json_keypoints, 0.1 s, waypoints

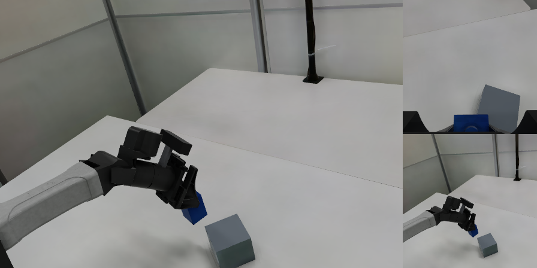R 511 -50 178, 71 -18 -68, -25 -97 0, 42. Camera 114 -577 759, 58 62 -53, 61 -76 -22
{"arm": {"points": [426.2, -28.3, 259.9, 518.8, -20.0, 178.0, 503.5, -79.6, 177.7]}}

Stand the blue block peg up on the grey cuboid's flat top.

{"arm": {"points": [431.1, -66.5, 259.9, 519.0, -59.7, 174.5, 508.1, -110.3, 174.9]}}
